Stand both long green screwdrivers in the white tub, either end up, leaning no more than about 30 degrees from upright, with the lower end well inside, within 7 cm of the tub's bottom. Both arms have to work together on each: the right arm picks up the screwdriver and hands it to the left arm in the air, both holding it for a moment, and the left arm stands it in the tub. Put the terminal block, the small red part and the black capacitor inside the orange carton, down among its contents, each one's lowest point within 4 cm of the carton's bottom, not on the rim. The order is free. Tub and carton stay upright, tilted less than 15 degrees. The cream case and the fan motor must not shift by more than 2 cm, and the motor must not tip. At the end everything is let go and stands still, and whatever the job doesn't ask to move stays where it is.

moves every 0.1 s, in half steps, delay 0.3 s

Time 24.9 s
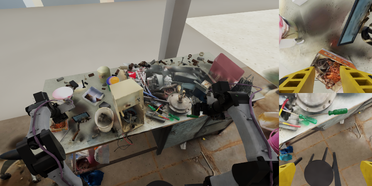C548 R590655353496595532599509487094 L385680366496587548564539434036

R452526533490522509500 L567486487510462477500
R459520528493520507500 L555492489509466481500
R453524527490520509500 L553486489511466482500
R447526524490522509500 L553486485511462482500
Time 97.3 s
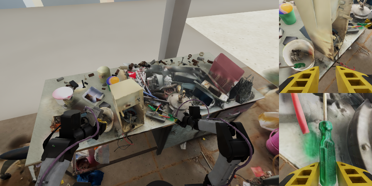C548 R572711382464573558549462578023 L458647335542557570588493454024

R513396492508498501490 L523480518491478482500
R502394486509494508490 L525472520491474480500
R490402472508490512490 L527468523491472478500
R484418465506488515490 L525468520493474481500
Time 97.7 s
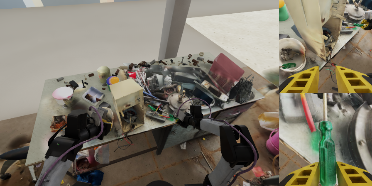C548 R572705378464575556549465579023 L464648335545559567588484455024

R467422458509482522490 L525470522495474483500
R453428452510478526490 L526470525495472483500
R444436444509476530490 L530470525495474483500
R440438437507474532490 L534468526495474481500
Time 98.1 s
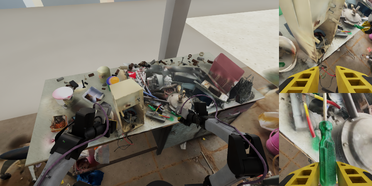C548 R572693375461572557549464580023 L471646336546559567589473463024

R432436434509472534490 L536468528493474481500
R430436435509472534490 L536468528495474481500
R430434434508472536490 L542466529495474481500
R430432435508472536490 L544468528493472481500
